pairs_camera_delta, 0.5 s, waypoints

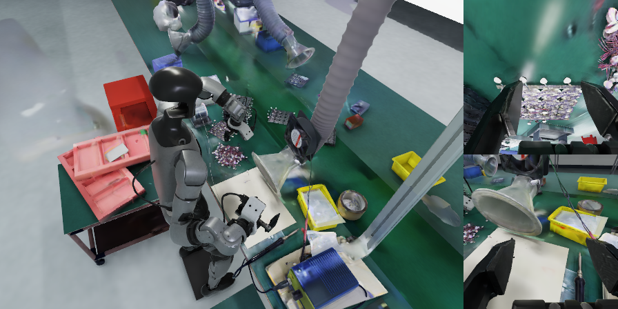R 104 159 836, 64 -38 67, 75 51 -42, 80. L -2 -84 1255, -17 52 84, -64 58 -49, 65. Camera 892, 0 -67 -74

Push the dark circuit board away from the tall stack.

R: position x=+0 y=+0 z=+0 rotation rx=+0.1 ry=+0.0 rz=-0.1 | L: position x=-7 y=+8 z=-1 rotation rx=-0.9 ry=+0.7 rz=+2.0 grip=+1
